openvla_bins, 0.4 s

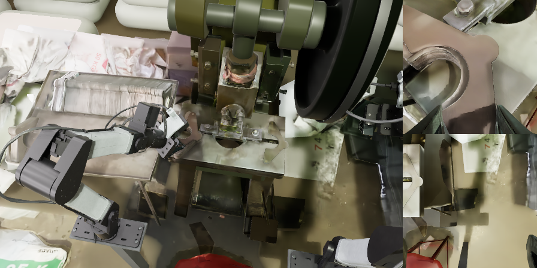R 431 -14 700, 6 11 99, 99 15 -8, 98. L -77 24 978, 56 8 82, 58 66 -47, 44. Camera 874, 0 -57 -82

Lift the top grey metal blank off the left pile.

128 128 128 128 128 128 255 127 126 125 128 128 128 96
